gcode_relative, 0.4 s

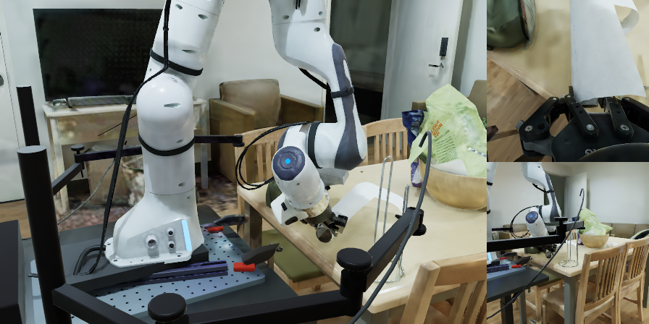R 389 -70 54, 59 35 -73, 51 -86 0, 44. Camera -256 -889 571, 42 85 -31, 90 -44 0

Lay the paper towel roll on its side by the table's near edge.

G91 G1 X-2.3 Y3.1 Z-10.7 A0.0 B0.0 C0.0 S3.9
